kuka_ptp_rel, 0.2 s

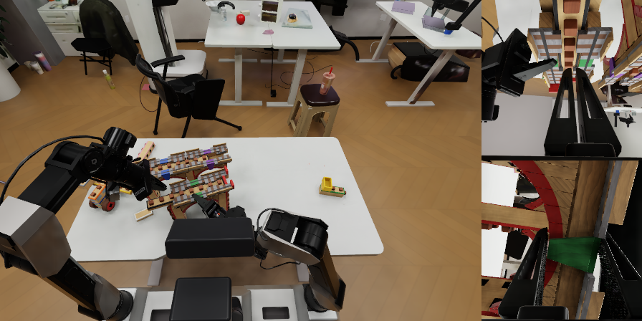R joints 61 117 -35 -81 -15 -99, 263 67 171, 67 75 -2, -10 12 99, 41. L joints -18 100 -104 73 -27 -130, 265 158 247, 15 -49 -86, 96 29 1, 3. Camera -86 -54 804, 62 -4 -78, -4 -100 1

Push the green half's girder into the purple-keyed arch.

R: PTP_REL {A1 0.03, A2 -0.03, A3 -0.06, A4 -0.09, A5 -0.08, A6 -0.01}
R: GRIP(0.0)
L: PTP_REL {A1 -0.06, A2 0.03, A3 -0.16, A4 0.09, A5 0.02, A6 -0.04}
L: GRIP(2.6)
